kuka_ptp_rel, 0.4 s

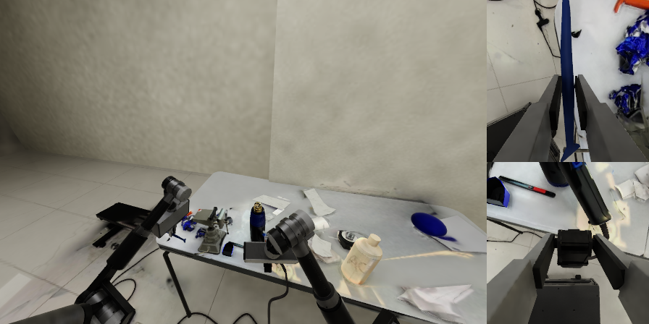R joints 133 -104 -123 -102 -4 123 34, 500 -60 138, 46 -1 -89, -2 -100 0, 33. L joints -125 -90 123 -94 -5 125 -94, 636 343 102, 12 23 -97, 89 -45 0, 11. Torso joints 457. Base. Camera 130 0 696, 90 4 -44, 3 -100 -3

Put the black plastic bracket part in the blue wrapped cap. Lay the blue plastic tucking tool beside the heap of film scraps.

R: PTP_REL {A1 0.85, A2 0.09, A3 -1.61, A4 0.28, A5 0.60, A6 -0.01, A7 1.95}
R: GRIP(22.6)
L: PTP_REL {A1 -2.43, A2 -1.49, A3 -2.95, A4 15.92, A5 2.37, A6 -12.46, A7 -0.40}
L: GRIP(0.0)
